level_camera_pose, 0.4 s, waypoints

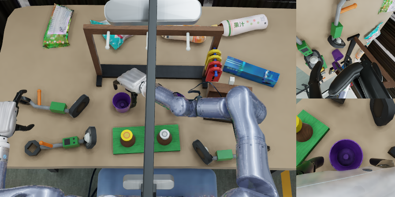R -83 1207 496, -39 86 -32, -63 0 77, 83, tips -15 74 147, -24 141 153, -27 73 96, -43 81 86, -57 79 69. L -384 1099 408, 64 59 49, -15 -53 83, 99, tips 29 60 145, 40 150 147, 37 72 86, 53 78 76, 67 77 62. Camera 1278, 0 93 38, 100 0 0
R479802374461586468437500577083t500500500i500500500m500500500r500500500l500500500 L404775352564559549485447583099t500500500i500500500m500500500r500500500l500500500

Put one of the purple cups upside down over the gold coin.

R477806372461586468437500577088
